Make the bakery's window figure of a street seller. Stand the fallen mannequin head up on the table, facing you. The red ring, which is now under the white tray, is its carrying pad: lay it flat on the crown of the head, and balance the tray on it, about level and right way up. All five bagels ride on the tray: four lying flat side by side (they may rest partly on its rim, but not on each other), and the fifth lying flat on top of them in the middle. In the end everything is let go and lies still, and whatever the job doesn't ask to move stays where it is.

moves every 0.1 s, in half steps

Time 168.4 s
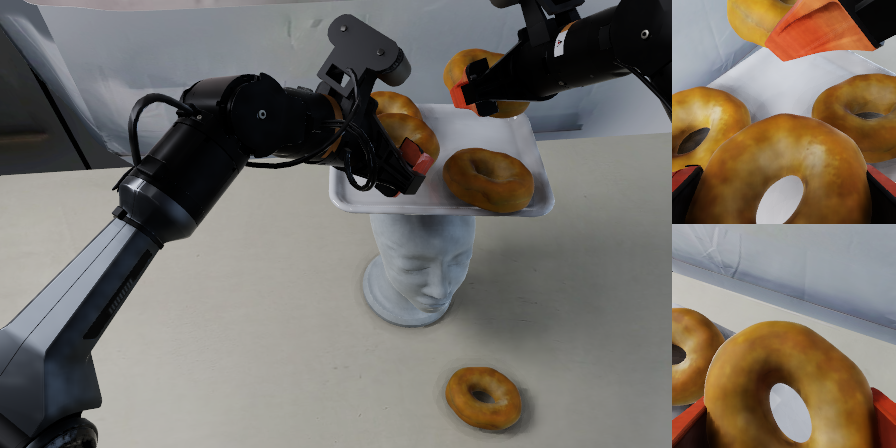C552 R542589374468573561589501546080 L515592354561559552565501424082

R495502506 L502490504
R497504506 L499490506
R497504506 L499490506
R497504506 L499490506
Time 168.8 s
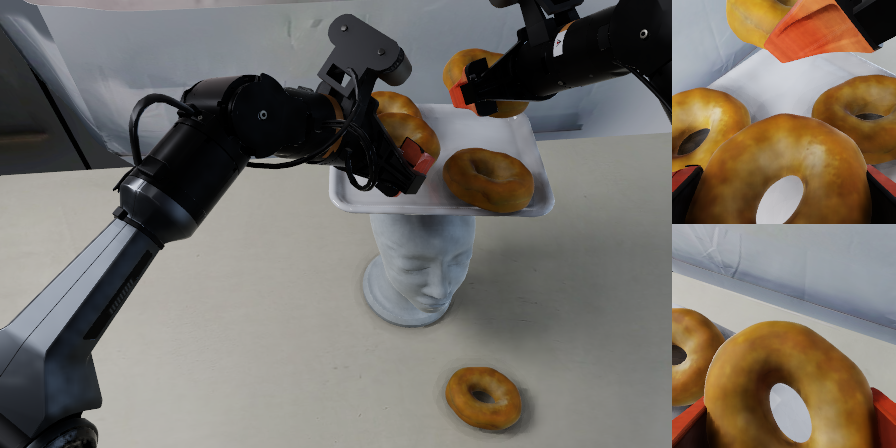C552 R542590374468573561589501546080 L515591354561559553565501424082

R497502506 L500492504
L500492502
L500494502
L500496500
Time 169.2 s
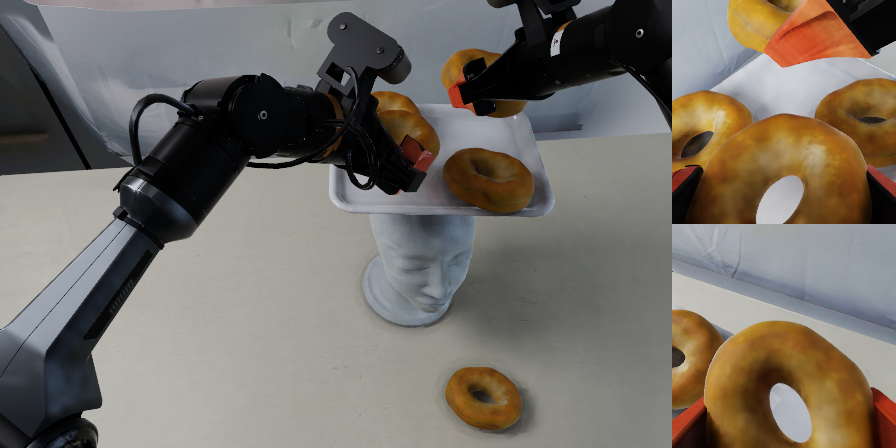C552 R542590375468573561589501546080 L515591355561558554565501424082

L500496500
L500496500
L500496500
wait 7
R504510500 L500510496
R510520501 L502520496
R510532501502500500500 L503532494
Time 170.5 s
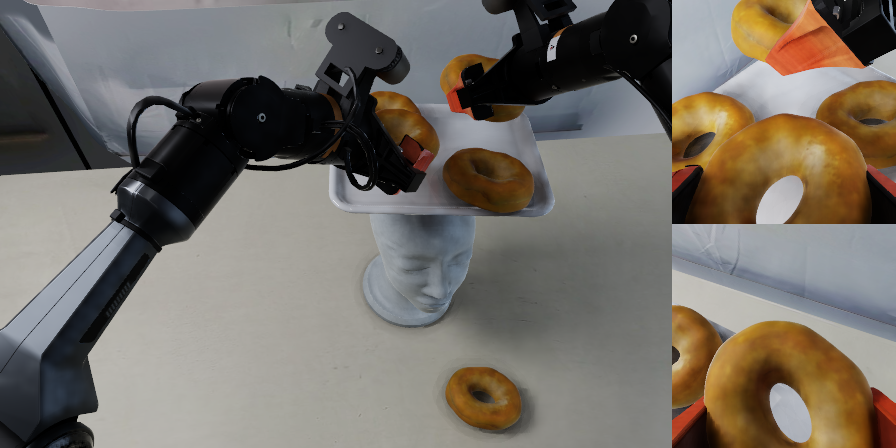C552 R542593375469574560589501546080 L514591355561557555566501425082

R508532499 L505540494
R508518497 L505536494
R506510499506500503500 L504532496
R506506499 L502528496
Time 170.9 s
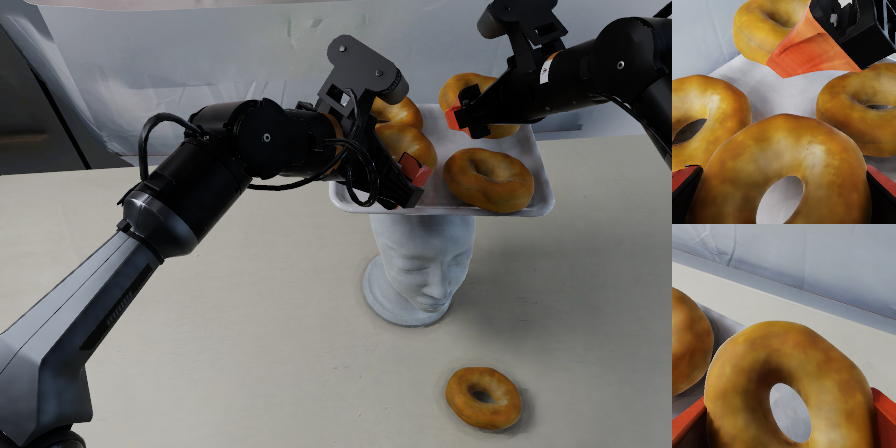C552 R542599375469574560589500546080 L515596354561558555566502425082

R506506499 L502526496
R506504497 L502524496
R504506496 L502524496
R504506496 L502524496
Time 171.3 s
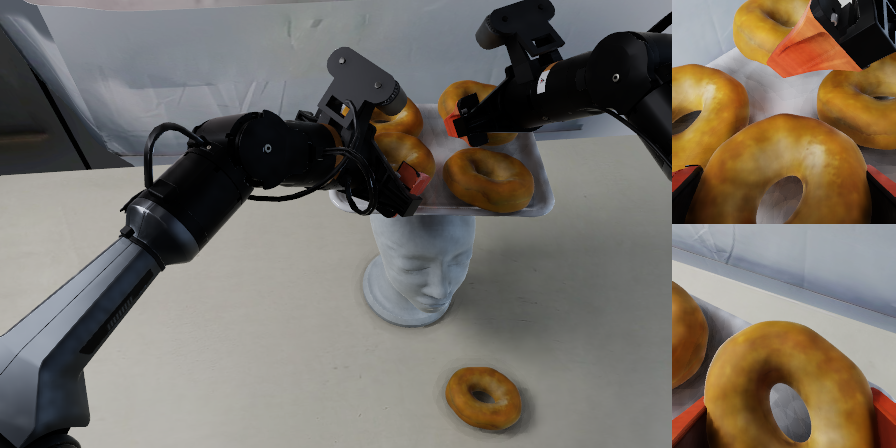C552 R542601375469574560589500546080 L515599354561557555566502425082

R504504496 L502524496
R504500496 L502518496
R504494496 L502512496
R504490496 L502510496
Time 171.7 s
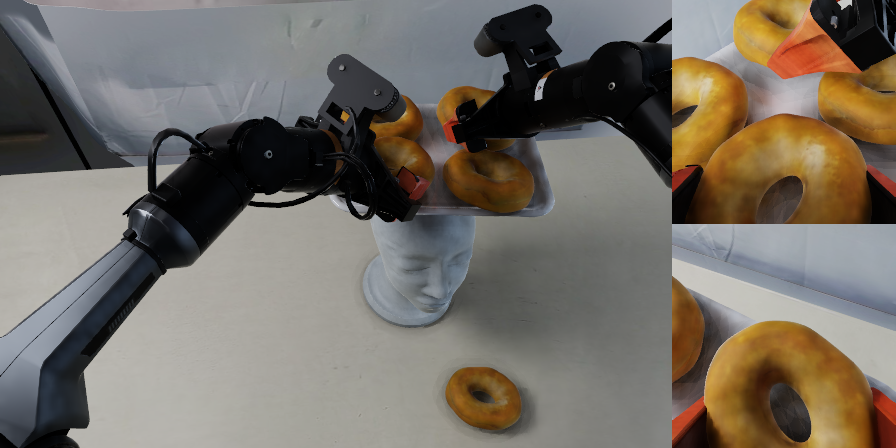C552 R542603375469574560589500546080 L515601354561557555566502425082

R504488496 L502510496
R504488496 L502510496
R504490498 L502510496
R502496500 L502508496
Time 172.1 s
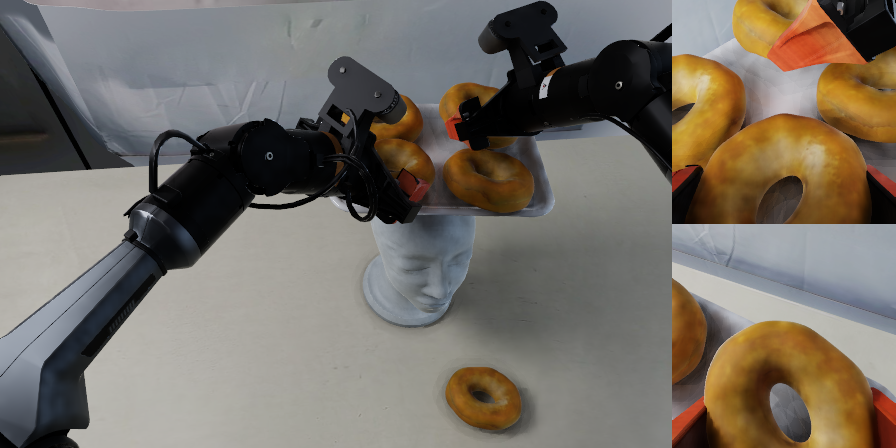C552 R543602374468573561589500546080 L515601354561557554566501425082

L500504498
hold
hold
hold
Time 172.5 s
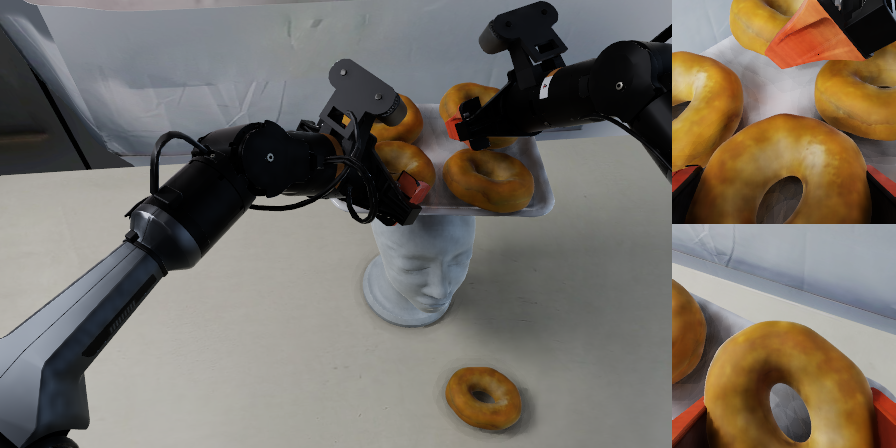C552 R543602374468572561589500546080 L515602354561558554565501424082

R500500500500500500520 L500500500500500500519
R500500500500500500520 L500500500500500500519
R500500500500500500511 L500500500500500500510
hold
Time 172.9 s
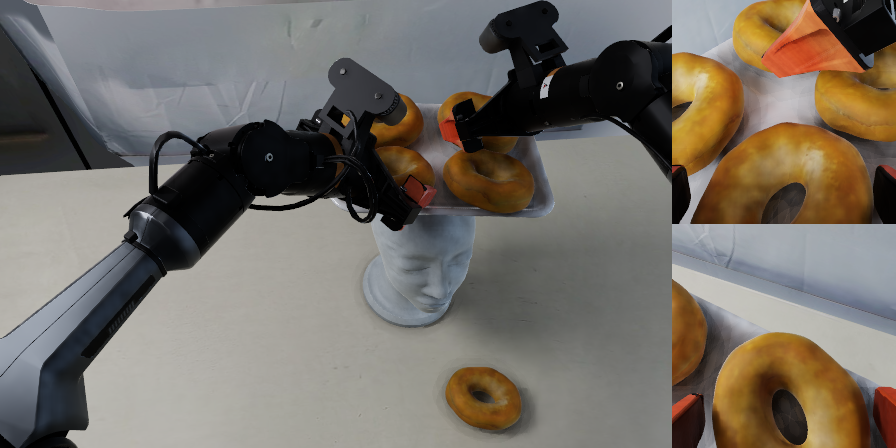C552 R543602374468572561589500546099 L515601354561557554565501424099

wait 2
R502494496 L492490497
R505486492 L484480495
R505476488 L479462484
R507468485 L474448476
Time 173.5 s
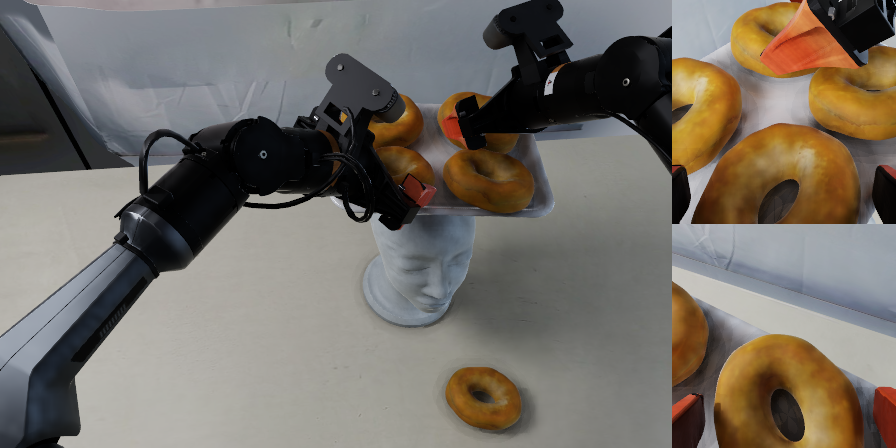C552 R543599374468572562589500546099 L514598352562557554565501424099

R508464483 L486442457504502502500
R510464481 L499446442510504503500
R508474483 L504464450510504503500
R518476483498502500500 L513486441512504503500
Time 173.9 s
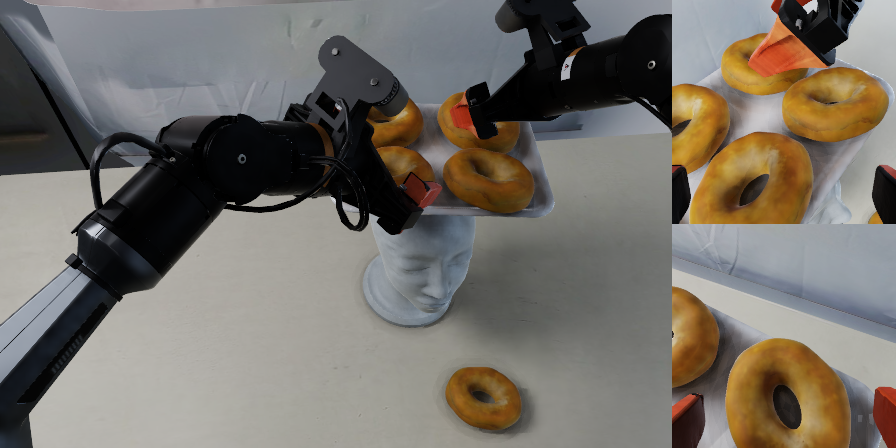C552 R545594372468571562588499547099 L514589344564554555563506422099

R525478484498504500500 L518500435514504503500
R529476485 L522504432518504504500
R536476483498506502500 L518518433520504502500
R542478482498506504500 L514534437522502502500
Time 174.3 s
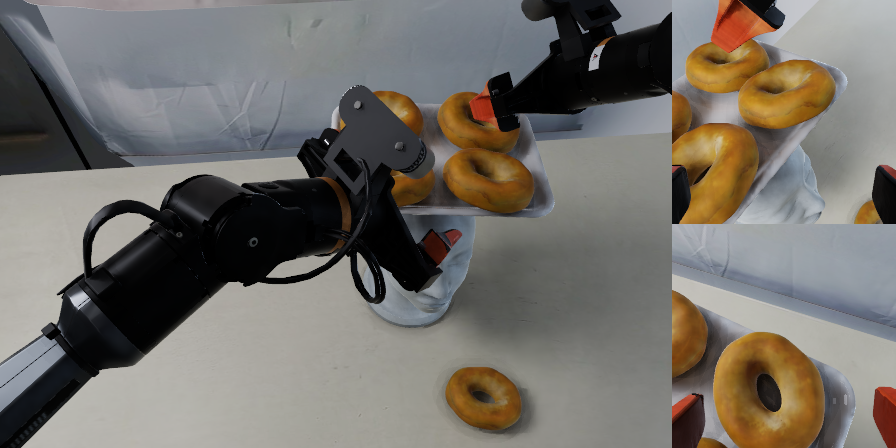C552 R550590370469571564590500543099 L517590331565549558559514421099

R538482483498506502500 L510538451520500502500
R540486483500506502500 L509550463518502504500
R544490484500506502500 L509560471516502503500
R548494482498506504500 L510570473514502501500
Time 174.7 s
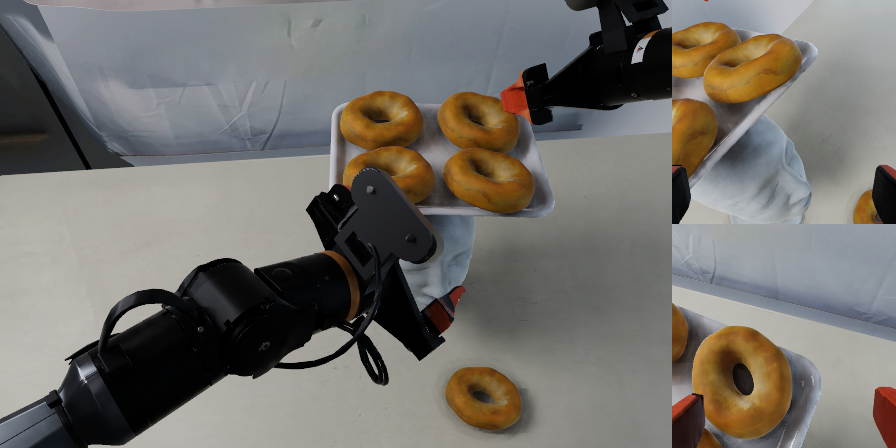C552 R557586369471569566592501540099 L519598324565546561558522421099

R548508484495508506500 L514574475510504501500
R545520486493510505500 L518574478510506501500
R543526488492510505500 L522574480508508501500
R529518493494506503500 L517554487506506501500
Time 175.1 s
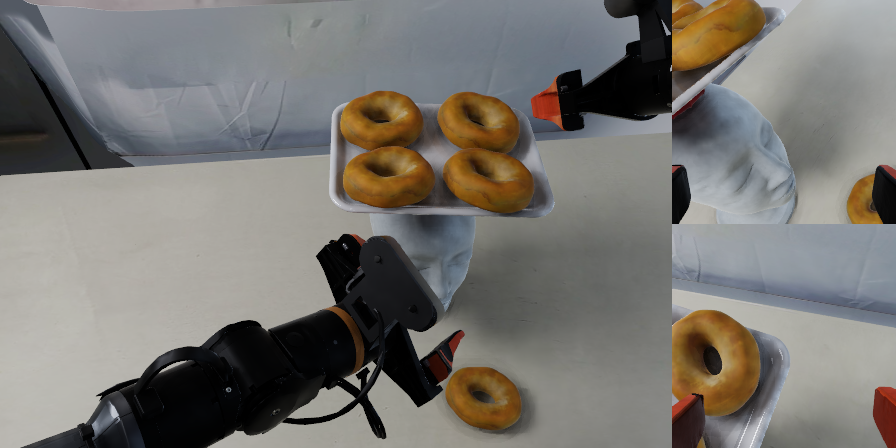C552 R566588367473570566594505533099 L521611319567543561555527421099

R529518493496508504500 L525560488504508500500
R531522491497510506500 L533570485502512498500
R537526489497514506500 L542582480500516498500
R527518494498510504500 L532564483498514500500
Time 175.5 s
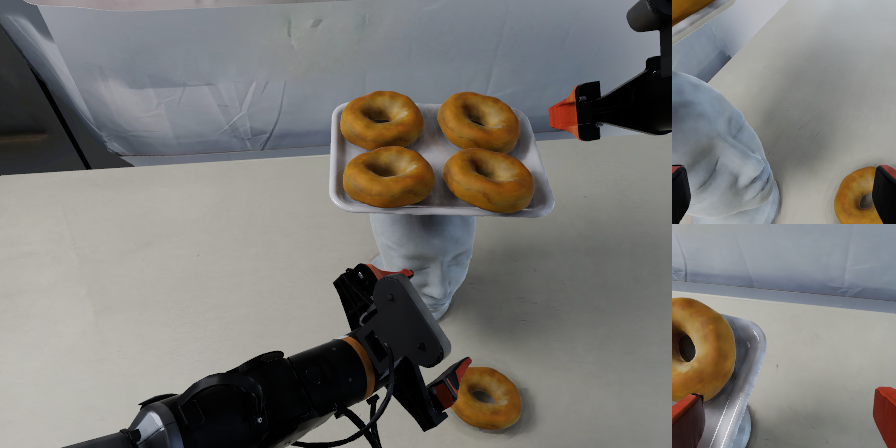C552 R571591365475570567596508528099 L524620317570541559551528419099

R525520494498510504500 L538560479498518500500
R529524493500512504500 L544564480496520498500
R533530491500516504500 L552576475494524495500
R525524494500512502500 L540562479494518497500
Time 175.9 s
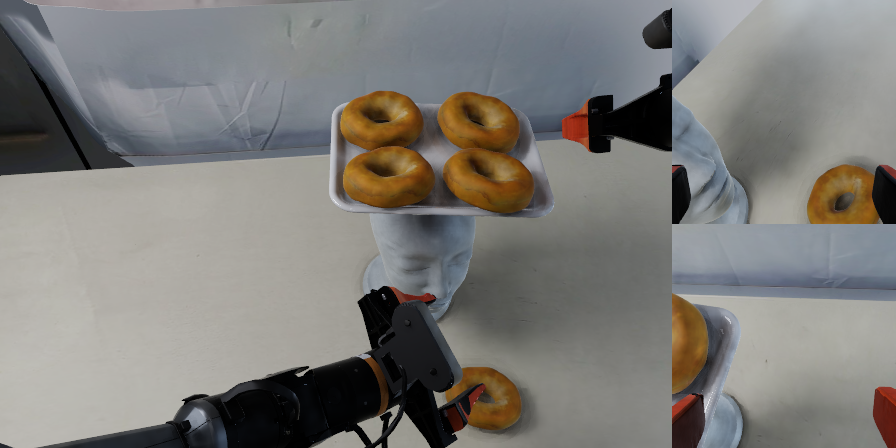C552 R576595364478570568597509521099 L531630314576540551543527414099

R525526494500510500500 L537564485492520497500
R529530493500512496500 L537572489488520495500
R535536491501512494500 L541586492486524495500
R527526494499510494500 L529564495490518497500
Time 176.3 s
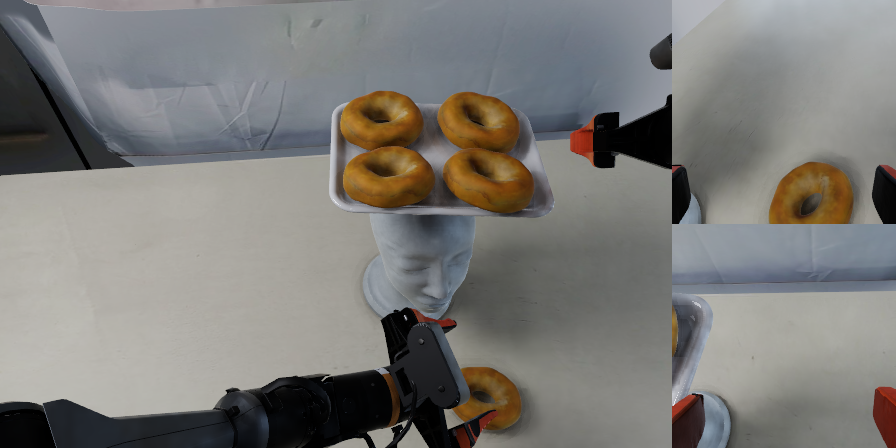C552 R580600362484570569599508515099 L538642311583540538532520408099

R527526494499508492500 L518566502486516499500
R525528494499508492500 L513566507484514497500
R525530492499508492500 L513570509482514496500
R523528494499506494500 L511562507484514497500
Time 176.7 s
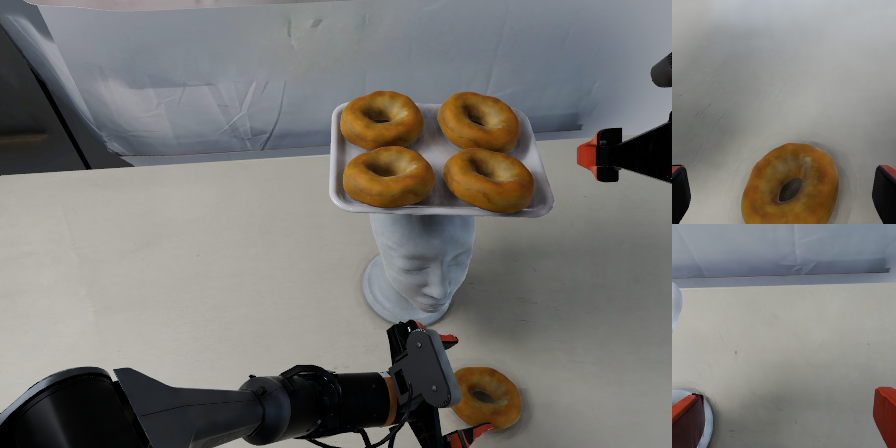C552 R583604361489571570599505511099 L539653311586542528525512404099

R516518495498504496500 L509538507490510497500
R514516495498504496500 L503530506492508497500
R512516495499502494500 L501530508492506499500
R514516497499502494500 L499532508490504499500
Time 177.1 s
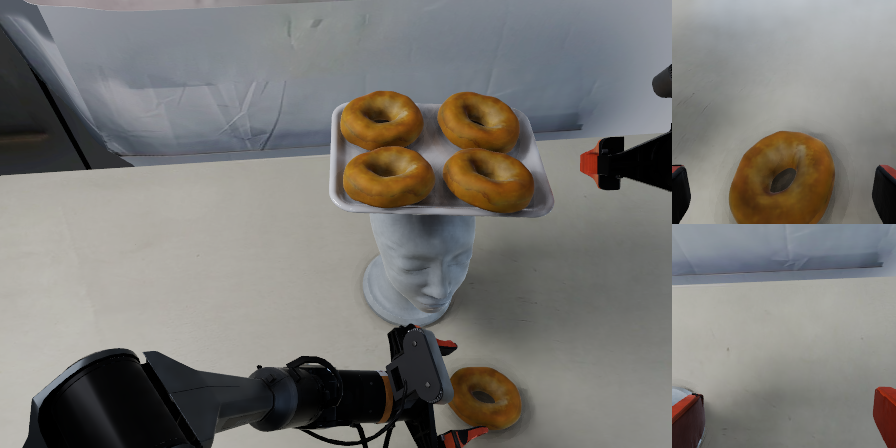C552 R585606361491571570599504509099 L540658312588542523522507403099

R512516497499502494500 L499530506490504499500
R512514497 L499526508492504499500
R510514497 L499522506494504499500
R510512497499502494500 L499522506494504499500
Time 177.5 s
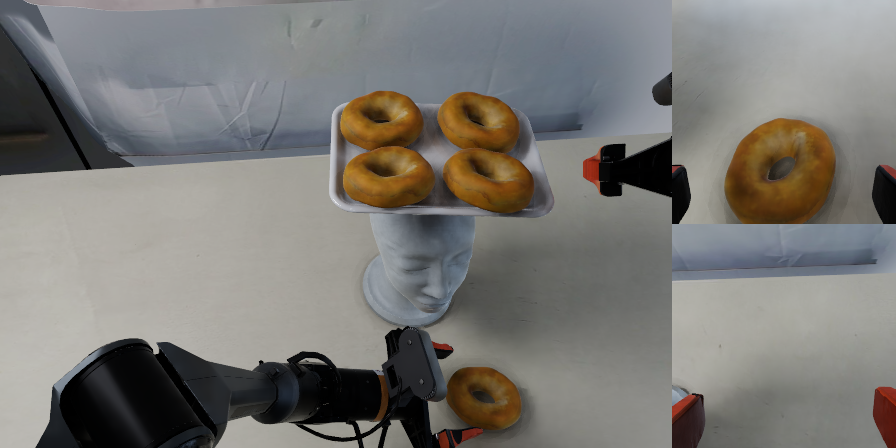C552 R586608360492571570600502508099 L539662313588542520520504402099

R510512497 L499522506494504499500
R508510499 L499520508494502501500
R504508498 L499514506
R504506498 L502510504
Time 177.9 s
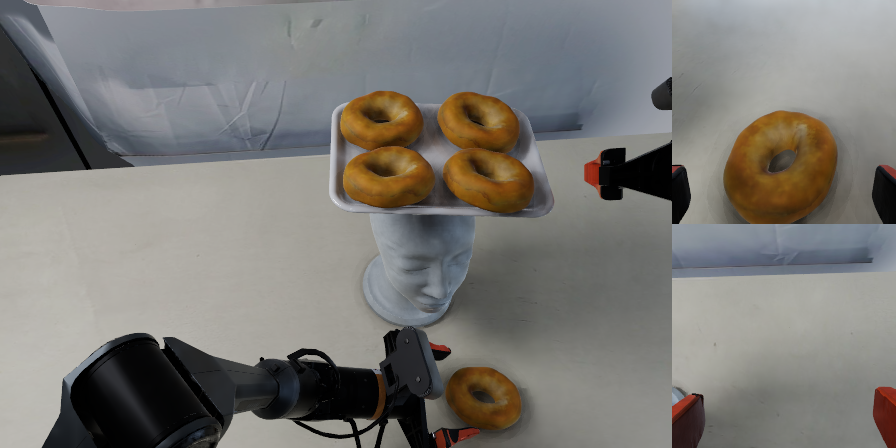C552 R587609360494572570600501508099 L539663313589543518519502402099

R504504498 L502508504
R502504498 L502508504
R502502500 L500508504
L500508504
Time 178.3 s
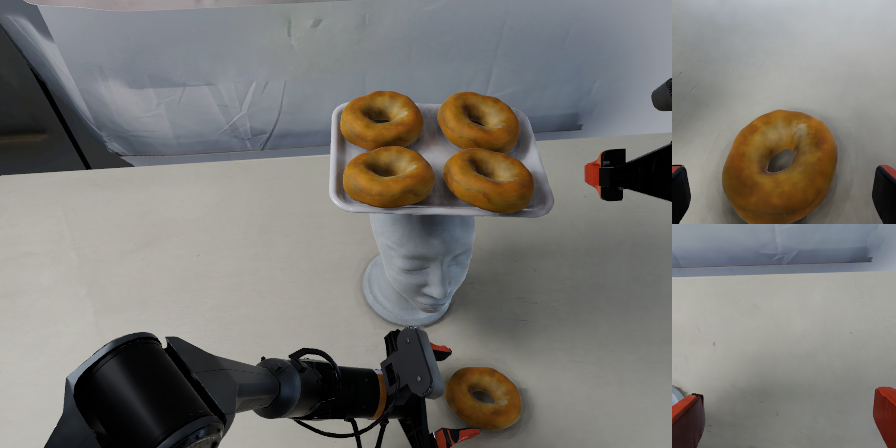C552 R587610360494572569600501508099 L539664313588543518519501402099

L500506504
hold
hold
hold
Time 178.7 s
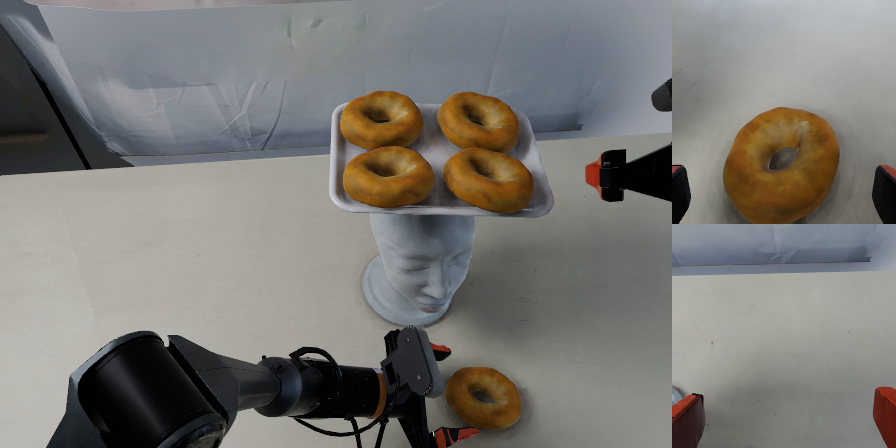C552 R588610360495572569600500508099 L539665313588543518519501402099

hold
hold
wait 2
L512506497500502498500
L526512496500504498500
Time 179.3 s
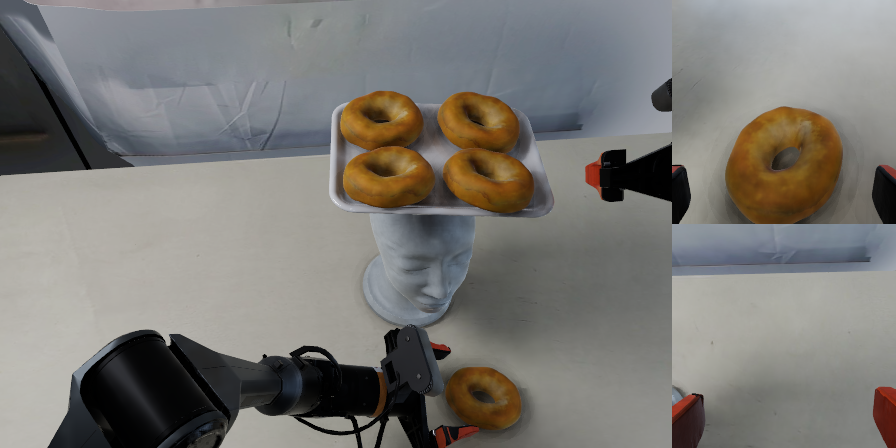C552 R588610360495572569600500508099 L540665314588543517519501402099

L540522498
L546524498500506498500
L536518497
L530518501
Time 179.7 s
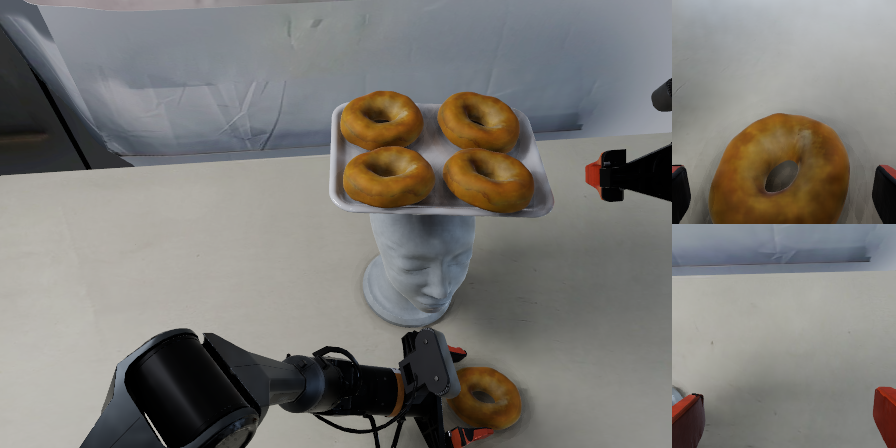C552 R588610360495572569600500508099 L546669314589543515516501401099

L528516498
L526516498
L522514498
L514510499
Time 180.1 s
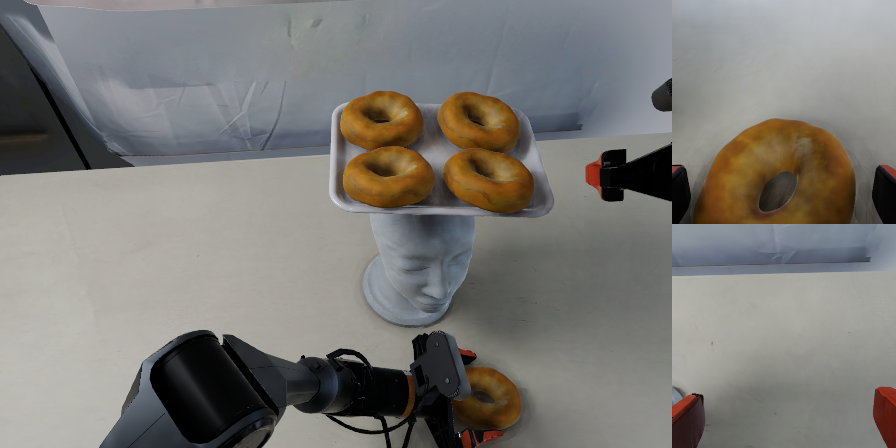C552 R588610360495572569600500508099 L549672314590542514515501401099

L512510499
L514512501
L516512501
L516514499
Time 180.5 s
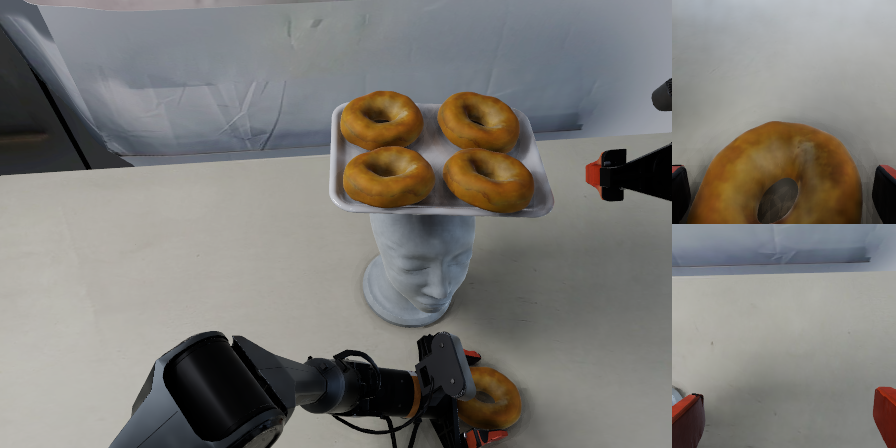C552 R588610360495572569600500508099 L551673315590542514515500401099

L512510499
L506508499
L502506498
L502504500
L502504500
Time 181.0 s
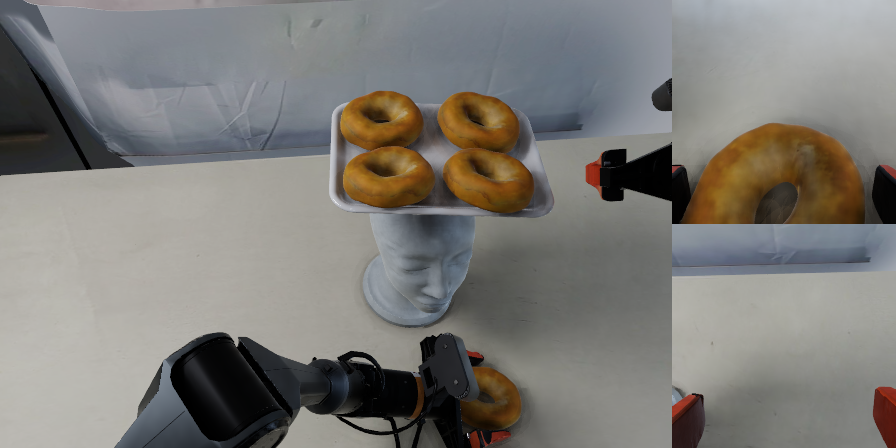C552 R588610360495572569600500508099 L552674315590542514515500401099

L502504498
hold
hold
hold
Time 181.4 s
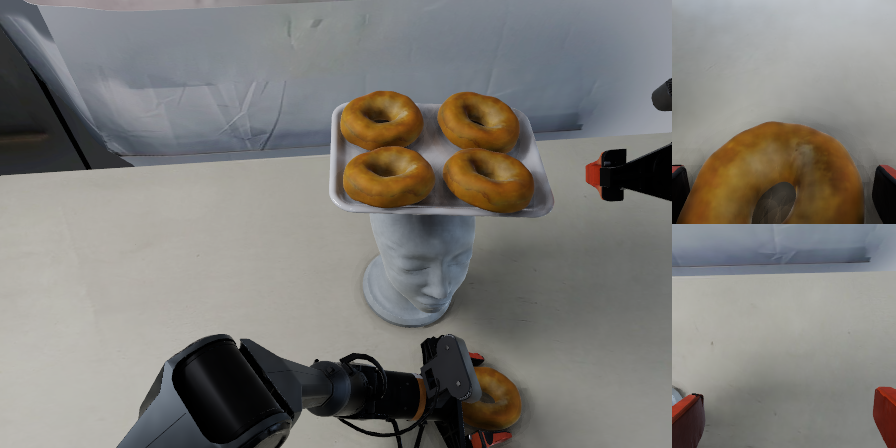C552 R588610360495572569600500508099 L553674315589542515516500401099

hold
hold
L500500500500500500494
L500500500500500500494
L500500500500500500489
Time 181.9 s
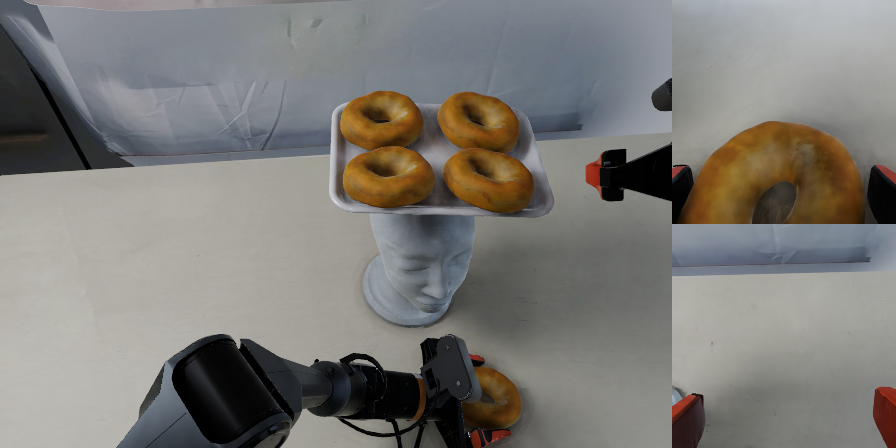C552 R588610360495572569600500508099 L553674315589543515516500401092

L498500500500500500489
L498500500500500500489
L500500500500500500489
L500500500500500500489
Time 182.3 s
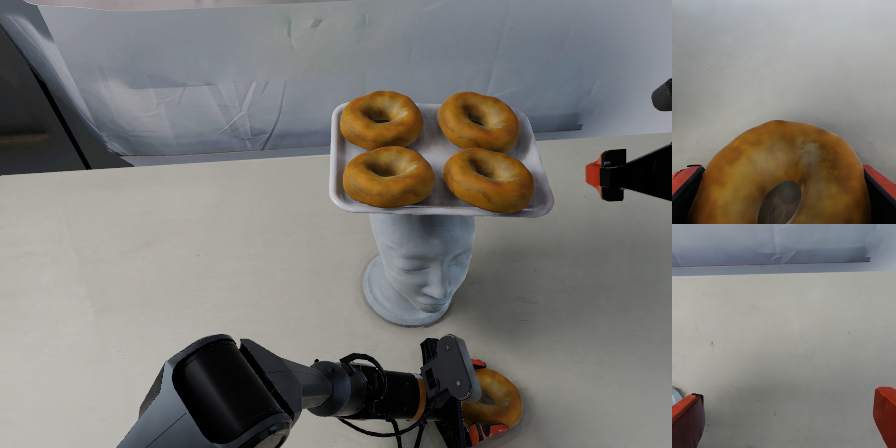C552 R588610360495572569600500508099 L553674315589543515516500401080

L500500500500500500489
L500500500500500500489
L500500500500500500494
L500500500500500500494
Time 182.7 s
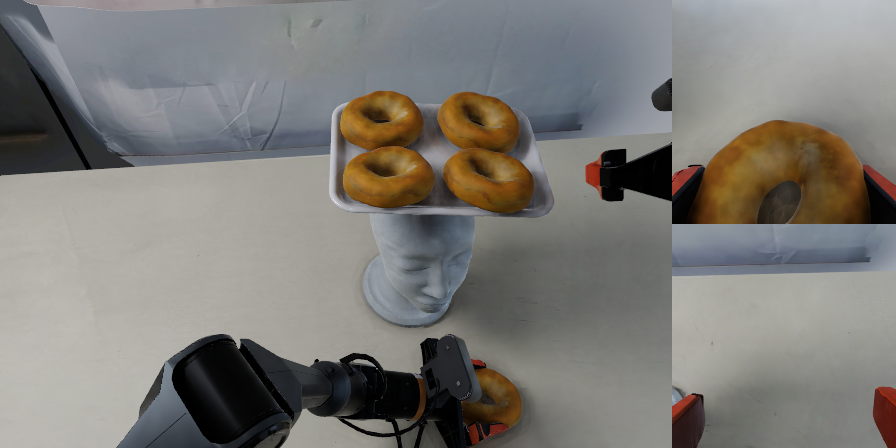C552 R588610360495572569600500508099 L553674315589543515516500401079

L498484496500500500494
L499468492500500500504
L493436489498494500500
L487410485496490500500
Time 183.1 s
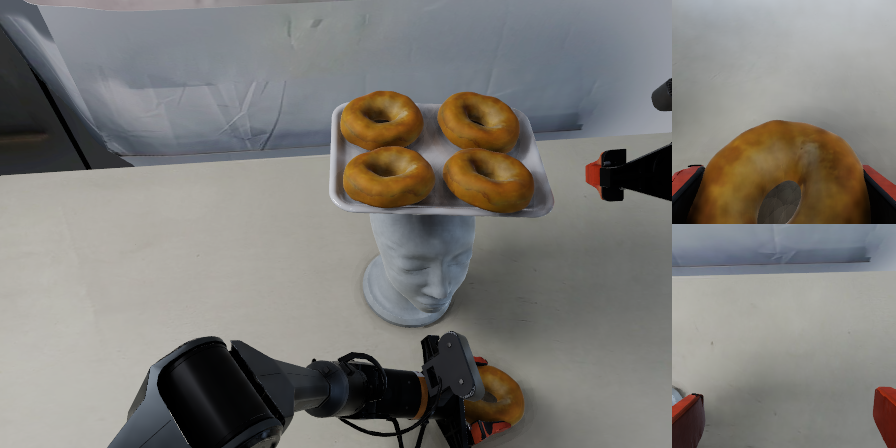C552 R588610360495572569600500508099 L552669314589543517518501402079

L471388487494478501500
L457378490490468501500
L440374497488458501500
L428376502488454499500
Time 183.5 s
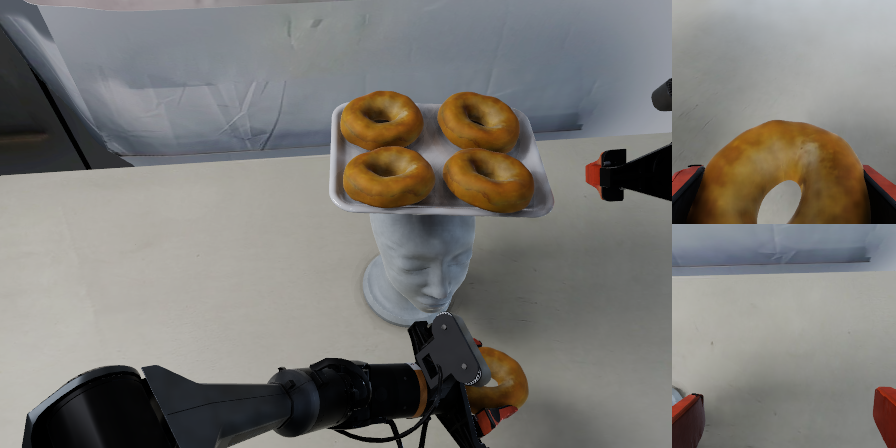C552 R588610360495572569600500508099 L545649313584544531535499406079

L421380505490454499500
L419384509490456501500
L425382511492460501500
L431380514496464502500
